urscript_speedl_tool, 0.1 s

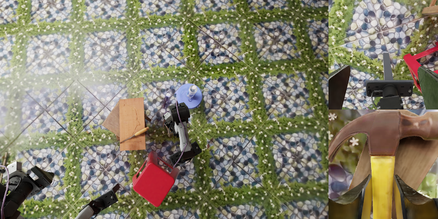R 60 1302 94, -35 88 32, 73 4 68, 27. L -568 797 -192, -21 89 41, 87 -2 49, 87. Camera 1483, 0 99 17, 100 0 0

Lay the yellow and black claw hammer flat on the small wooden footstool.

speedl(in_tool([-0.004, -0.001, -0.001, 0.00, 0.01, -0.04]), a=5) # right
rq_move(255) # right
speedl(in_tool([0.000, 0.000, 0.000, 0.00, 0.00, 0.00]), a=5) # left
rq_move(0) # left
